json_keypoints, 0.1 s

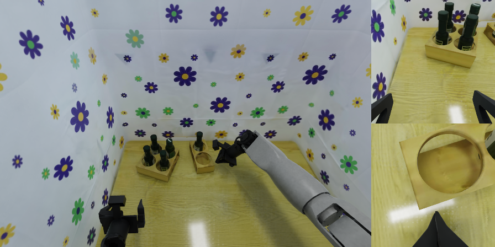R 697 -103 61, 7 56 -82, 99 -13 0, 0. L 441 259 172, 92 4 -40, 3 -100 -2, 89. Base. Camera 156 62 808, 74 -1 -67, -1 -100 0
{"right": {"points": [688.9, -170.9, 159.5, 687.6, -102.0, 60.7, 707.4, -104.5, 60.7]}, "left": {"points": [331.2, 254.7, 219.5, 443.1, 204.9, 170.6, 439.4, 314.0, 173.1]}, "base": [0.0, 0.0, 0.000]}

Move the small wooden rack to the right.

{"right": {"points": [686.8, -169.4, 164.1, 657.2, -99.8, 66.1, 717.9, -102.5, 64.7]}, "left": {"points": [331.2, 254.7, 219.7, 443.0, 204.9, 170.7, 439.4, 314.0, 173.2]}}
